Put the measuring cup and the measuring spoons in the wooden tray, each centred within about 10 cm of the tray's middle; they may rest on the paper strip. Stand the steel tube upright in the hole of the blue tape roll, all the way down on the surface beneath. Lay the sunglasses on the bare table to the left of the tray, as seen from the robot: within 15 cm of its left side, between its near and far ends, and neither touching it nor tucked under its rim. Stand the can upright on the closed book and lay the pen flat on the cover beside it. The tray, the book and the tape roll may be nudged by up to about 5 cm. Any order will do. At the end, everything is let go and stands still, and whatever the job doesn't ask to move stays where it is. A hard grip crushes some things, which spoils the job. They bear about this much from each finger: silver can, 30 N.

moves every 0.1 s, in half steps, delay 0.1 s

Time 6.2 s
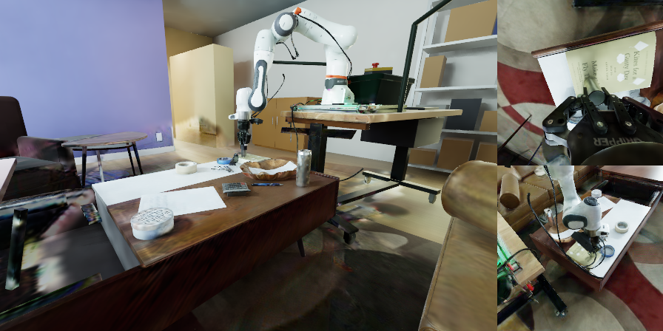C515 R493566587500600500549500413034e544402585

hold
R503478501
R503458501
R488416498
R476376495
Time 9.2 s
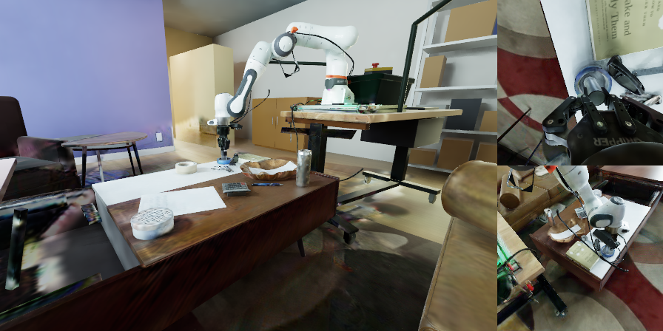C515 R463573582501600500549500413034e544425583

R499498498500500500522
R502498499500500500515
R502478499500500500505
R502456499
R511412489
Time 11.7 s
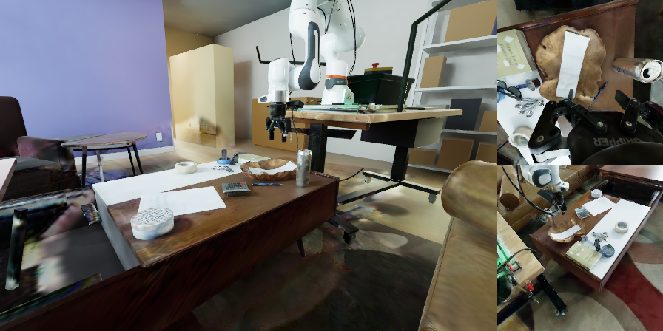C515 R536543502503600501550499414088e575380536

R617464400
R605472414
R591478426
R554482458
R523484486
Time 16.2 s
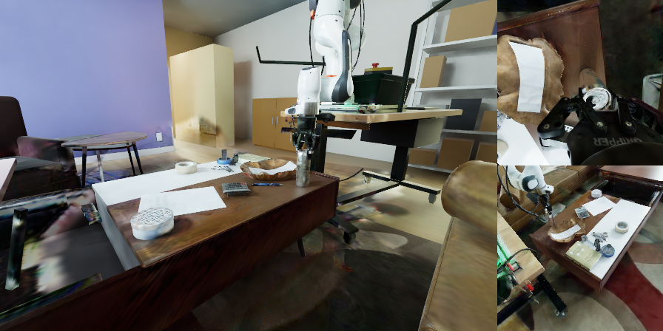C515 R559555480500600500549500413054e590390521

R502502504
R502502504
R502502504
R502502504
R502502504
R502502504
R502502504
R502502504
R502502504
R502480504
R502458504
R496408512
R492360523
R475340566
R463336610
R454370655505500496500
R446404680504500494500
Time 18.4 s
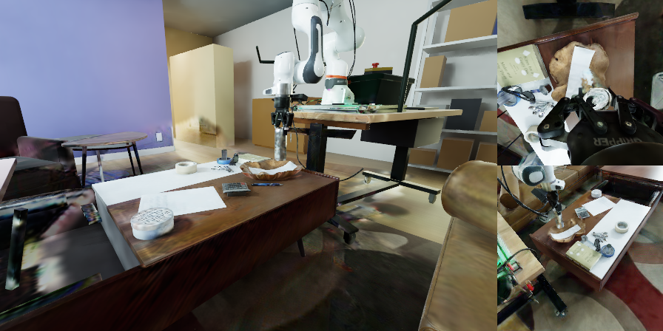C515 R537535518500600501549500413054e575370544

R444476657
R443476655
R440478654
R439482652
R439484652
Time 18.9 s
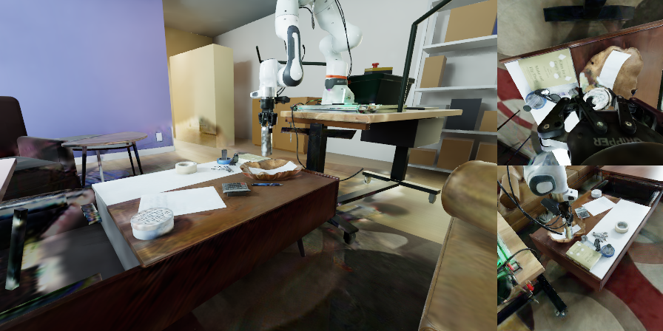C515 R523536549501600500549500413054e563370563

R436490650
R433494647
R430506645
R432514645
R442532621
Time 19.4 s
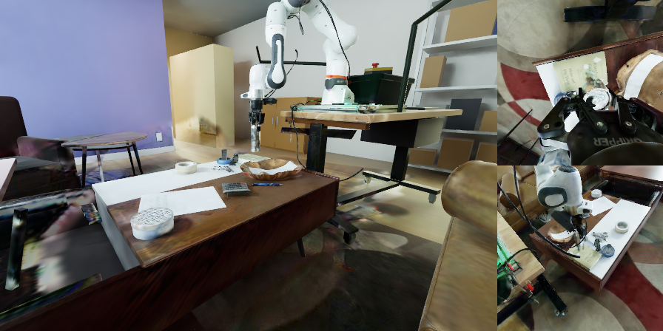C515 R509537579499600500549501413054e556372583

R452546598
R472546553
R486542519
R497526497
R498512490
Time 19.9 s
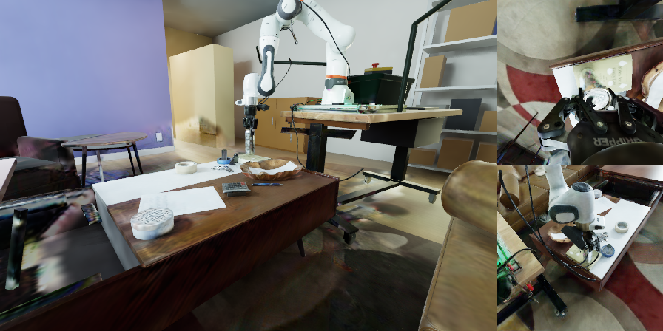C515 R502546595499600500549500413054e551381595

R501498493
R507498497
R508498499
R508498499
R507498501
R507498501
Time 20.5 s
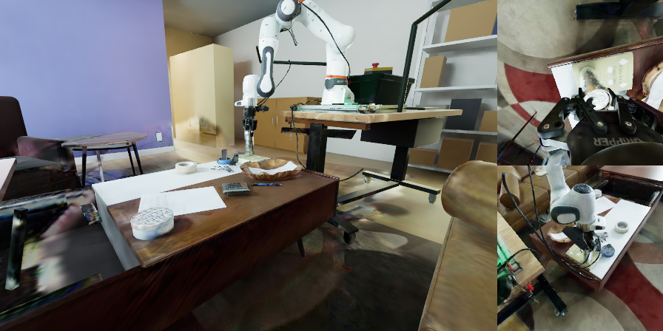C515 R501547594499600499549500413054e550382595

R507498501
R509498501
R509498501
R507496501
R506496500
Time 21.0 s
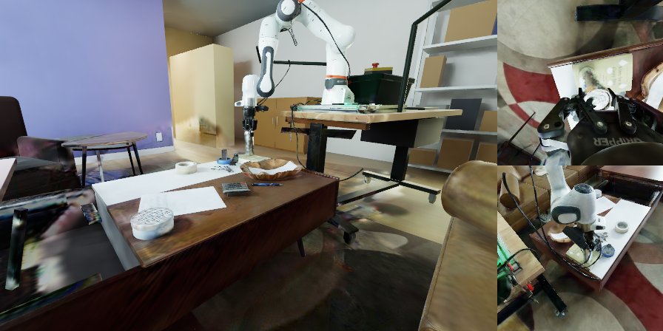C515 R501547594500600499551499414054e550382595

R504496500
R504496500
R504496498
R502496499
R502496499
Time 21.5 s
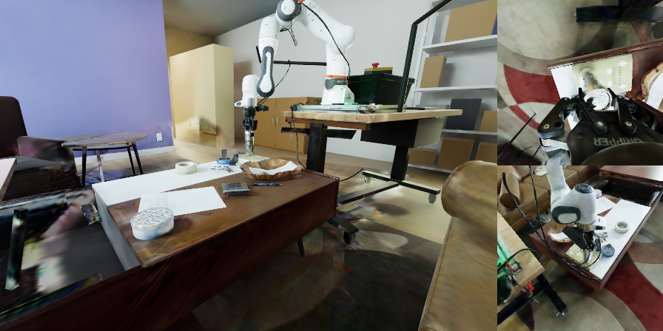C515 R502547594501600500550499413054e550382594

R502496499
R502496499
R502496499
R502496499
R502496499
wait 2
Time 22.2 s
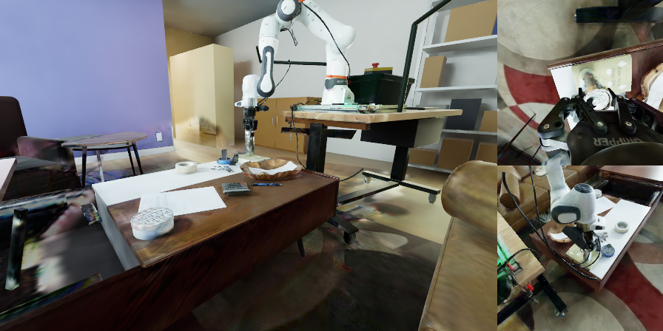C515 R502547594501600500550499413054e550382594

R496496500
R496496500
R496496500
R494496500501500502526
R494496500501500502526
R494496502501502502524
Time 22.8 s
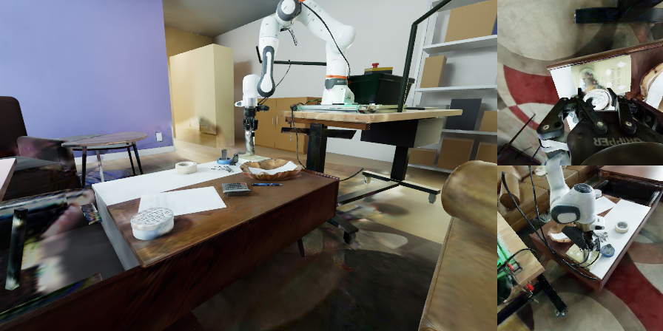C515 R503547594501600500550499413061e550382594

R496496502501502502514
R497478503
R499460503
R484430483502488499500
R471406462501476497500
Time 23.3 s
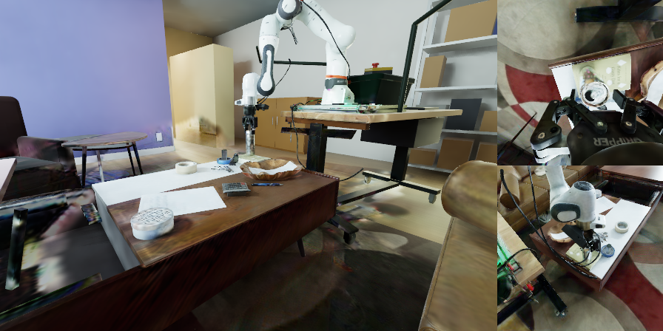C515 R501544594500600500550500413080e551380593

R446438427506450493500
R427480402507428491500
R414538390509414490462
R403582391511408489462
R405626405511404491465
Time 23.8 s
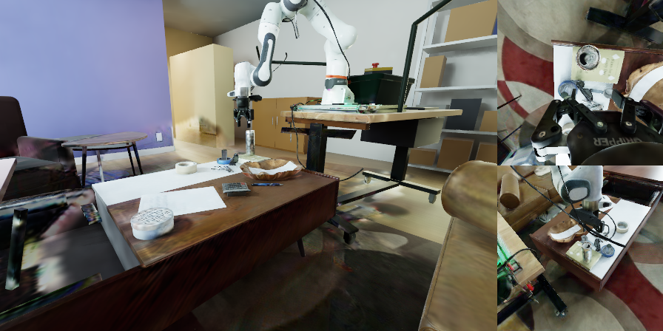C515 R492534579503600505576501435072e554376585

R408658419511404491475
R430668451508422494485
R447668476507442495495
R462626496504464498500
R469582504502480499500
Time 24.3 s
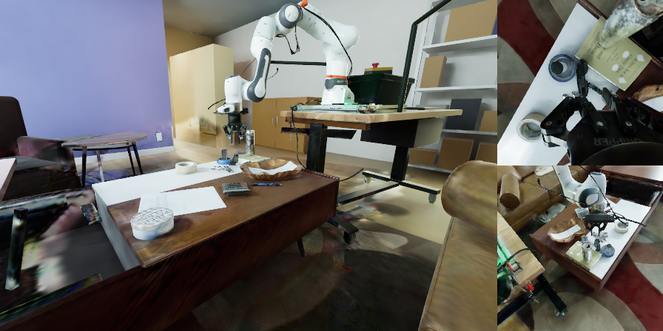C515 R482555566503599513597500477042e546397577

R473546502500488500500
R476524499498490501500
R482516499500492500500
R489516500500492500500
R494518500
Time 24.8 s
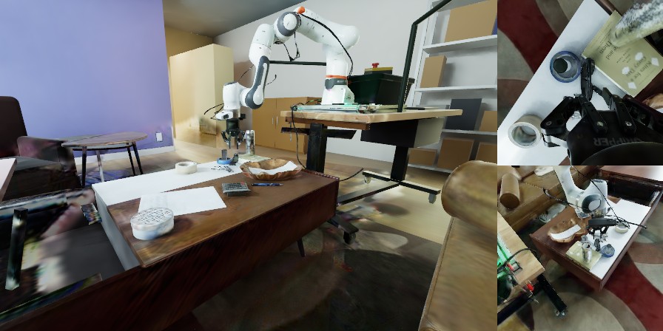C515 R479561566502599514599500483042e545405576

R497516499
R500512500
R500506500
hold
R499496498
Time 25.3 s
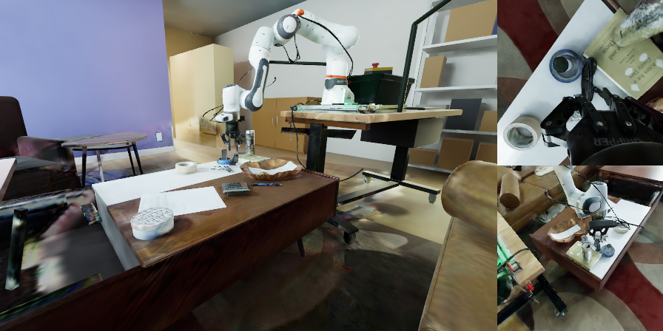C515 R479564566502599514599500485042e544407576

R500494500
R500496500
R502496499
R502496499
R502496499
R502496499
R502496499
R503518501
R503540501499502498500
R503564501
R500584500
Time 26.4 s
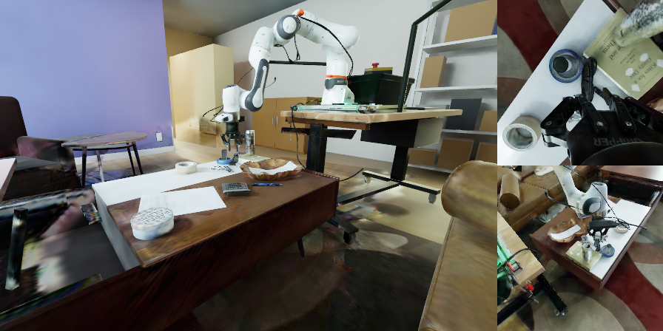C515 R479565566502599514599500485042e544409576

R496586500
R493580499
R488562498
R488544496
R488528496
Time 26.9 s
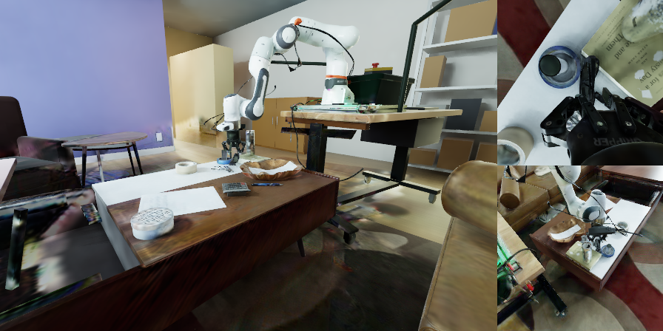C515 R480576567503599514599499485042e544419576

R490518497
R492514497
R495512498
R497512499
R502510499
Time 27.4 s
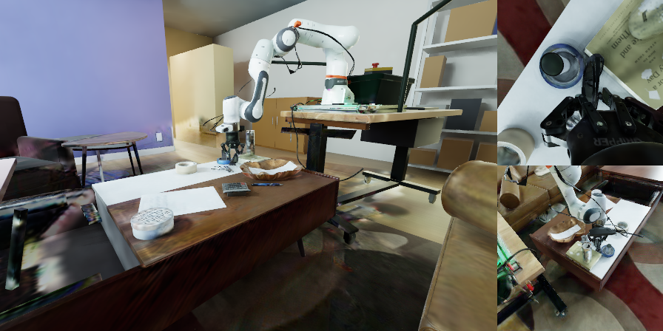C515 R479578566502599514599500485042e544422576

R502506499498502501460
R501502497498502501460
R501500497498502501462
R499498498498502501472
R499498498498500501482
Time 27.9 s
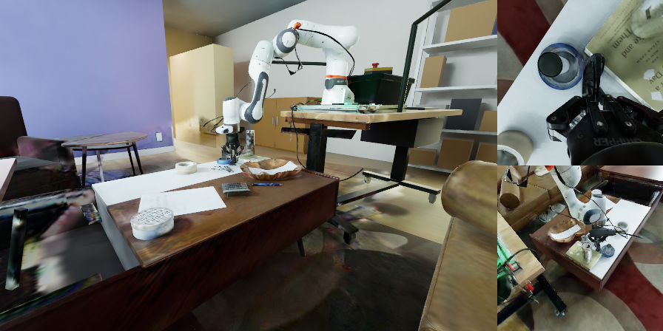C515 R479580566503599514599500484015e544423576

R501498497500500500488
R501498497500500500489
R501476497500500500489
R499452498
R517414478500502500490
R538378456499506498490
R575380419499512498490
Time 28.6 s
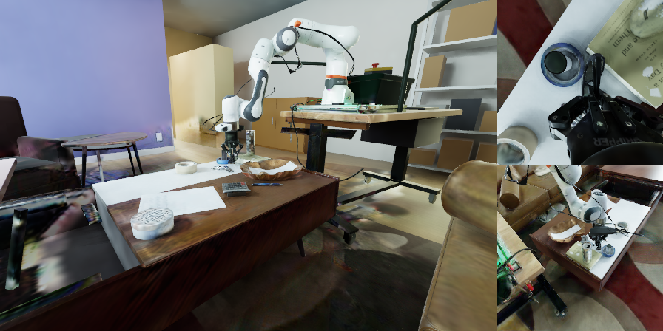C515 R477575565502599513599500484012e545419575

R607394391501518497490
R630424373502520499490
R638450368502520499490
R637468370503522501490
R629476378503522501490
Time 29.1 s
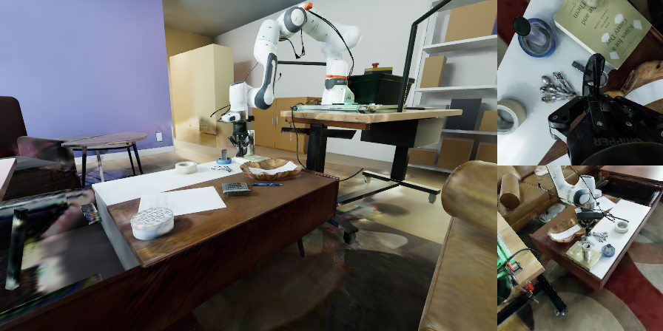C515 R493563541505599512597498476012e549403563

R620478382503522503490
R614478384503522503490
R609478382503522503490
R608478380503522503490
R610480377502524504490
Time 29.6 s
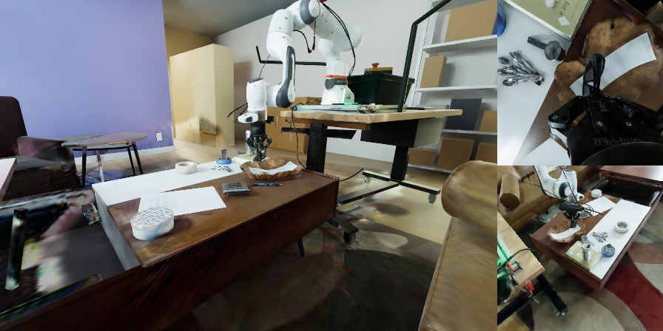C515 R516562514507599512594498466012e558400546

R610482377503524503490
R610486377503524503490
R607492376503522501490
R600512379504522500490
R594536381504522500490
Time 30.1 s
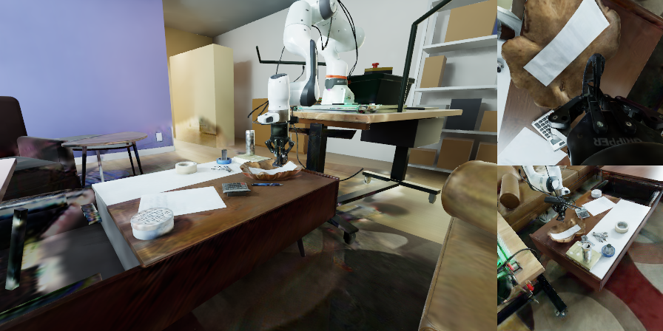C515 R537561488507599510589498455012e570401532

R566572412505520502490
R543602441505518502490
R515598474505514502490
R495584493505510502490
R483556501503508503490
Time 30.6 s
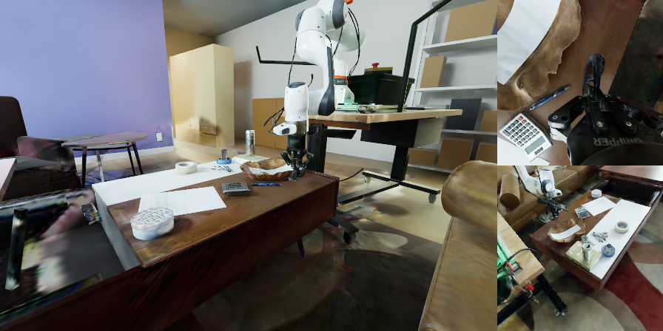C515 R551572473509599510585498447012e577412524

R483532501503506503490
R487514499503506501490
R491506499504504500490
R493502503504504500490
R495500504504504500490
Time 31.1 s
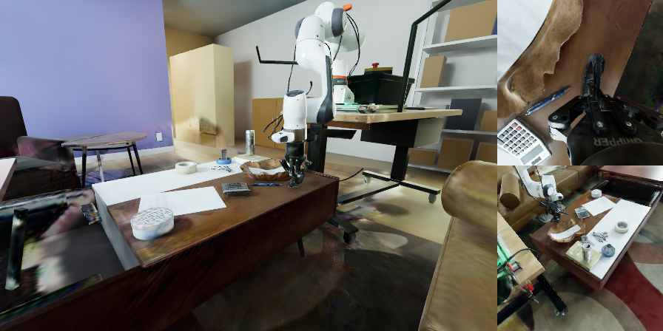C515 R549578472508599510584499447012e577419524

R497500508504504500490
R497502508504504500490
R497502508
R496502506
R497500503
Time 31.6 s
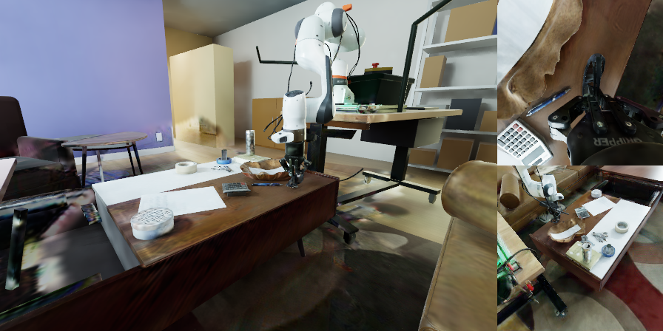C515 R549578473509599511584499445012e577419524

hold
hold
hold
R500500500501498502533
R500500500501498502533
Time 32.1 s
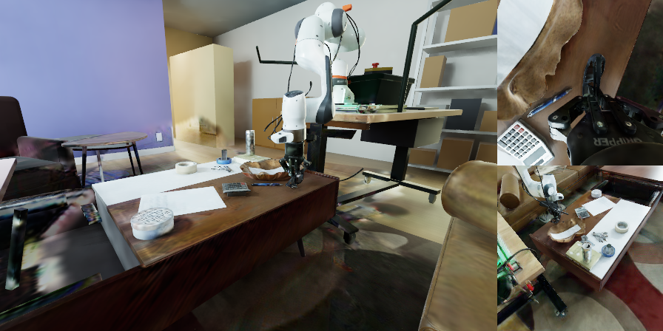C515 R549578473509599512583499445012e577419524

R500498500501498502532
R500498500501500502521
R500476500500500500512
R500454500
R486430503500514504500
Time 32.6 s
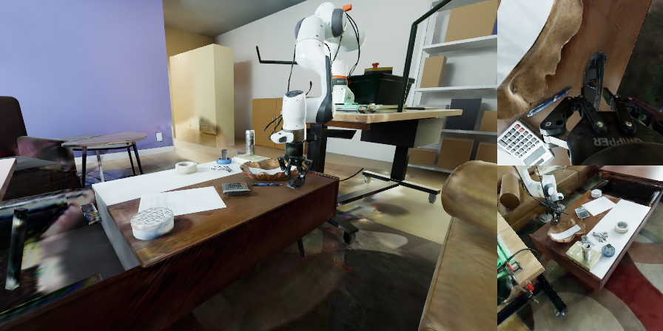C515 R548578473508599512583500445044e577418524

R476412510500530506500
R473422518502556510500
R475440523501576513500
R481460523502590514500
R482476520502594516500
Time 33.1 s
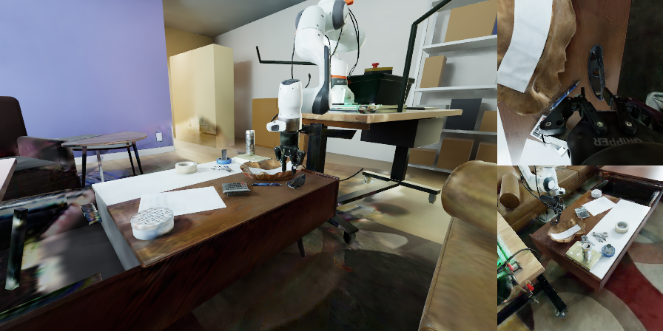C515 R542568473505599511564505424044e578411524

R481484517503598518500
R477488514506598519500
R463496515504580516484
R452504515505562511484
R462508513502540506487
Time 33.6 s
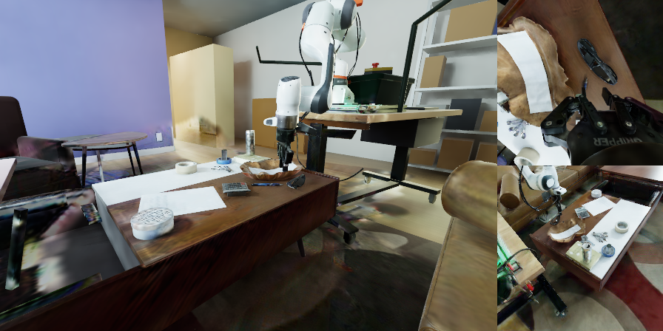C515 R536566475500599513512513402036e584410520

R475510508500522500500
R493510503499512498500
R502508499498508496500
R504508498498506496500
R504506498498504496500
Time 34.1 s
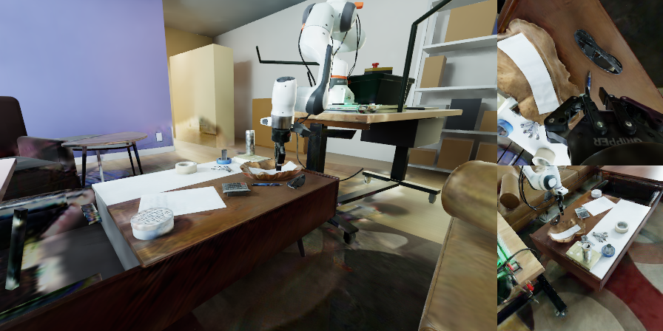C515 R532566477499599515500515401028e584411520

R502504499
hold
hold
hold
hold
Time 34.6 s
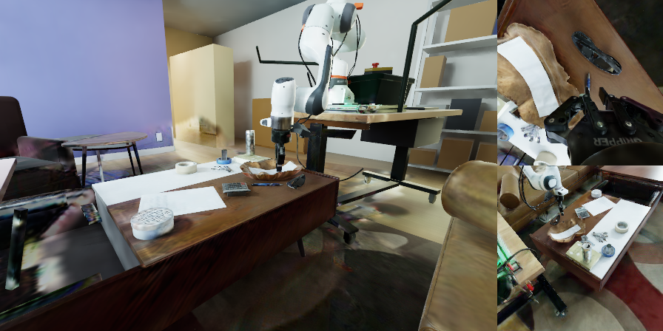C515 R532567476500599514497514401028e584412520

hold
R500524504500492500500
R501548508500488500500
R500572511498490501500
R497588510498494501500
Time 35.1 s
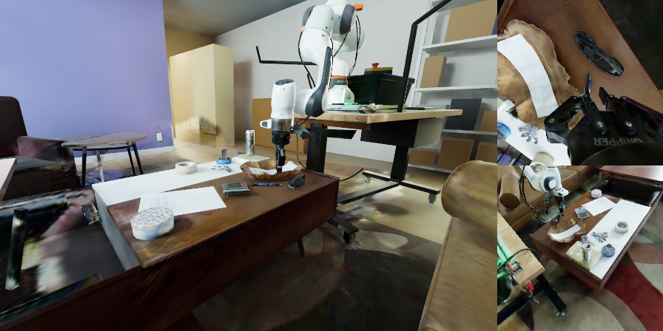C515 R533569477501599515501515401028e584414520

R493586505
R490576497494498502500
R490556491493498503500
R490538487493498503500
R491520484493500503500
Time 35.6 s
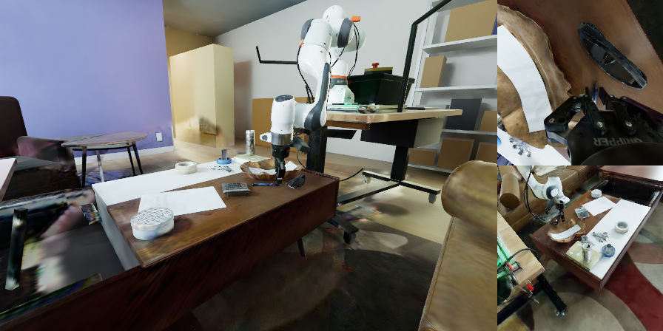C515 R533582481501599517503517402028e584426521

R491510484493500503500
R493504488494500502500
R495504489494500500500
R496504491
R497504493
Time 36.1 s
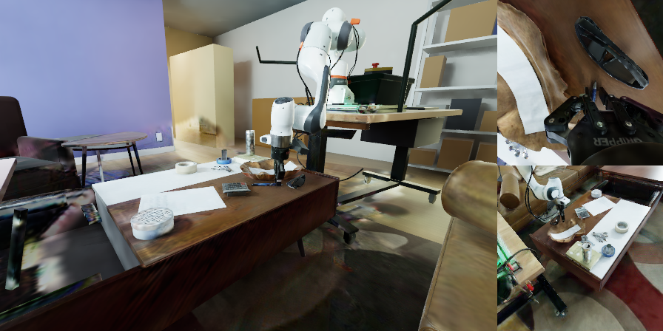C515 R532584480501599516503516401028e583428521

R496504495496500502472
R497502497496500502472
R499502498499498503476
R499500498501498502486
R502500499501498502493
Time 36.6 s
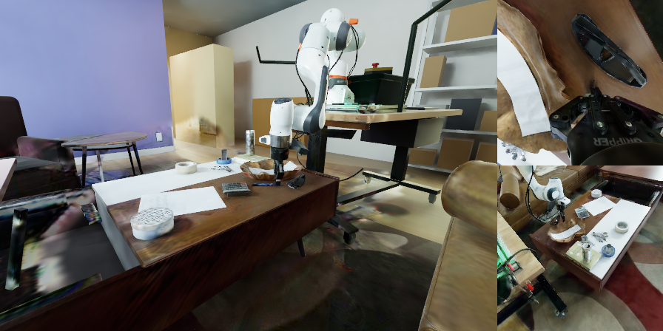C515 R532584479500599514503514401008e582429522

R503500501500500500493
R501500502500502500493
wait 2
R501478502
R501456502
R500406504500508500493
R502358510502516499493
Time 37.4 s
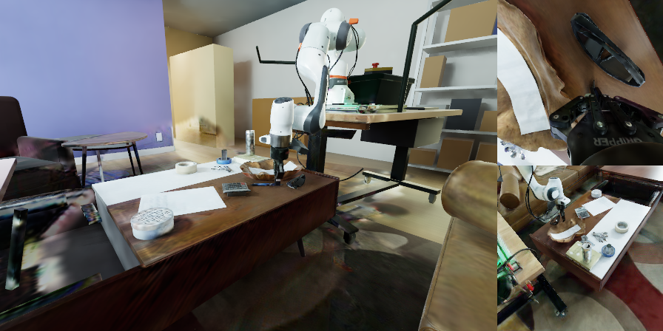C515 R531583478500599513504513401008e582426522

R500326537504528498493
R501308565504536498493
R496336616505542496493
R493370656504546494493
R489424684504548494493
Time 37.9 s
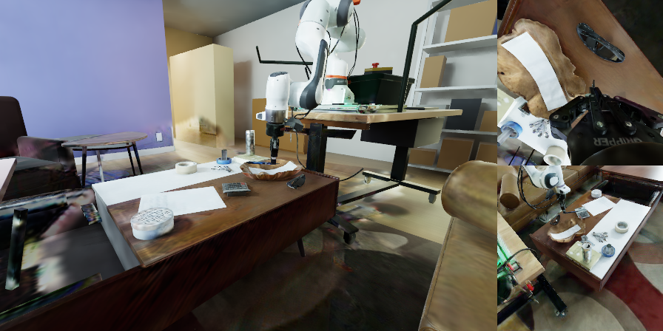C515 R526559483500599512489512401007e581405523

R482464693503548497493
R481494690501546497493
R479508681499546498493
R477514671499544498493
R474516664497542497493
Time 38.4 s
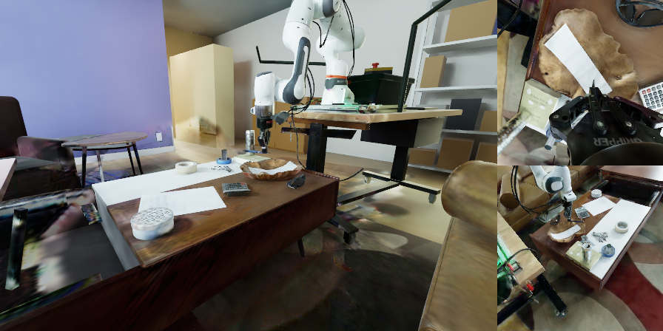C515 R519557518505599514461515409007e571395533

R470520659497542497493
R468526658496540500493
R465536657496540500493
R466546654497540499493
R473558628497536499493
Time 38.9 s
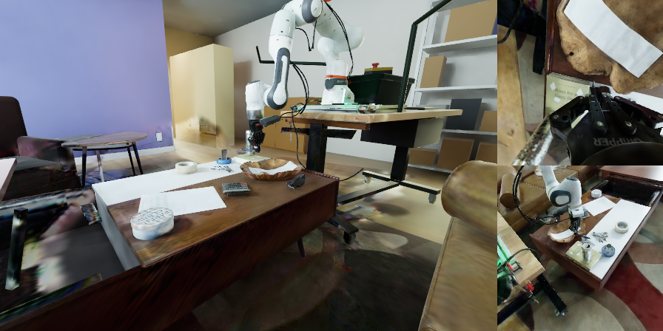C515 R512562550509599512439515422007e558397547

R473568598498530501493
R479564550496518502493
R487556516496510502493
R492540497
R493526492
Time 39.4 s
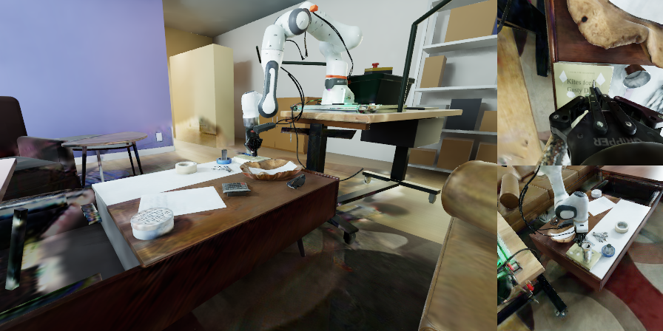C515 R510573566511599510428515432007e551406557

R491514495
R491504499
R492500501
R493498503
R494498502
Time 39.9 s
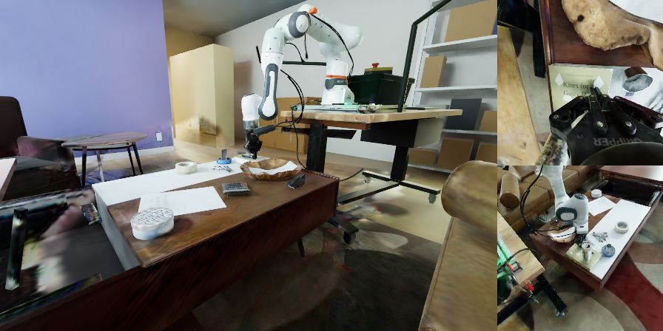C515 R509575565511599510428515432007e550409557

R497500503
hold
hold
hold
hold
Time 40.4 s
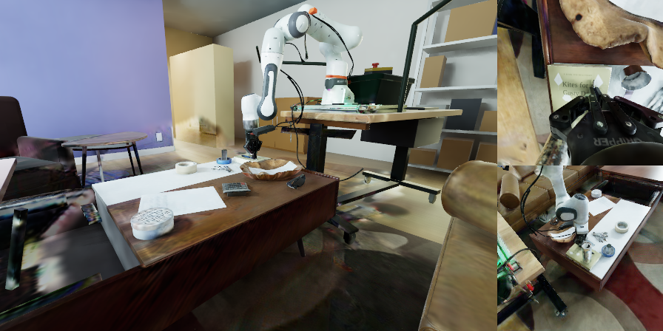C515 R509575565511599509427514433007e550409557

R499498503502500499521
R498498501502500499521
R498498501502500499519
R500498500502500499510
R502474499
